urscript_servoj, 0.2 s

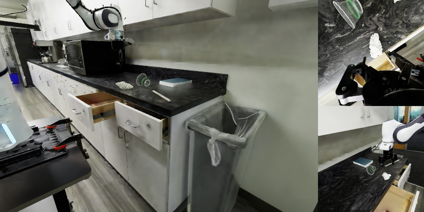R joints 5 14 14 -112 -5 125 -123, 578 189 145, 2 0 -100, -60 -80 -1, 88. Camera 87 -737 248, 63 70 -34, 74 -67 1
servoj([0.0813, 0.2416, 0.2504, -1.9475, -0.0890, 2.1897, -2.1451])
rq_move(1)

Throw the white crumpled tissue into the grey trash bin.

servoj([0.0796, 0.3309, 0.2433, -1.8601, -0.1029, 2.1662, -2.1715])
rq_move(0)
